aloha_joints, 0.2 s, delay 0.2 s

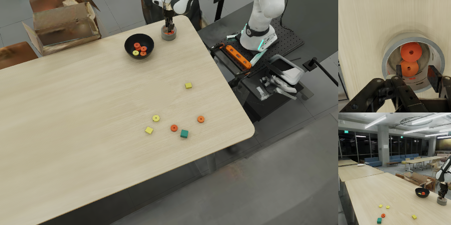R joints -32 17 -9 -138 10 156 -34, 376 -328 62, 2 0 -100, 26 96 1, 39. Camera 1014 682 1303, -25 -38 -89, -85 53 0
[-0.552, 0.293, -0.153, -2.409, 0.180, 2.726, -0.599, 0.46]

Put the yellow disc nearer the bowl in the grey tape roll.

[-0.369, 0.244, -0.134, -2.408, 0.098, 2.666, -0.318, 0.64]
